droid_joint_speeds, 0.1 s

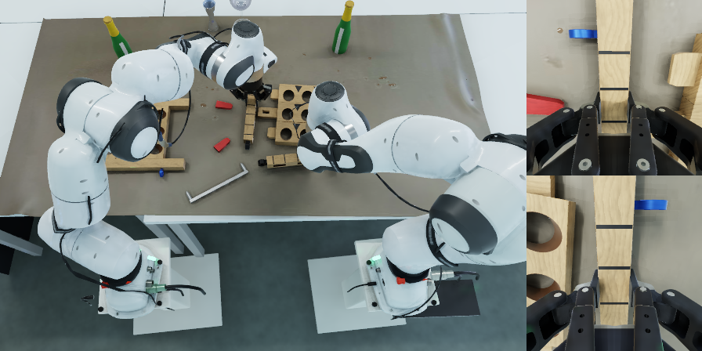R joints 12 -15 27 -155 11 141 115, 308 -165 37, -1 -1 -100, -100 -10 1, 31. L joints -32 26 -10 -105 6 131 -36, 525 34 18, 0 0 -100, -8 -100 0, 31. Camera -228 -16 1160, 39 1 -92, -1 -100 -2

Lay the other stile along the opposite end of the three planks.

[-0.05, 0.01, -0.52, 0.32, -0.32, -0.35, -1.44, 1.00, -0.01, 0.00, 0.00, 0.00, 0.00, 0.00, -0.01, 1.00]
